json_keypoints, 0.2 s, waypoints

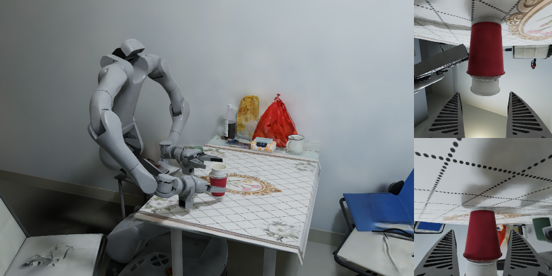R 460 -127 63, 31 88 -36, -94 33 1, 116. L 438 -81 153, 90 -42 9, 42 91 -2, 102. Camera 958 -1612 868, -32 88 -34, 94 34 0
{"right": {"points": [423.2, -232.6, 105.7, 524.6, -149.8, 62.1, 396.2, -104.2, 63.1]}, "left": {"points": [329.5, -30.7, 142.0, 463.7, -25.9, 151.5, 412.2, -136.2, 154.4]}}

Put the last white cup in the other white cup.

{"right": {"points": [420.4, -252.8, 125.8, 523.6, -170.8, 83.7, 394.0, -123.7, 83.6]}, "left": {"points": [317.6, -23.6, 145.7, 451.9, -22.4, 155.1, 397.3, -131.1, 159.4]}}
